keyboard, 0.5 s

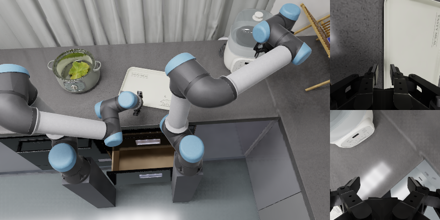R 495 905 817, 1 100 0, 76 0 -66, 85. L -136 1132 706, 10 88 46, 18 -47 86, 23. Camera 1917, 0 86 51, 100 0 0

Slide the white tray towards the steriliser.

L> d7 f28 w15
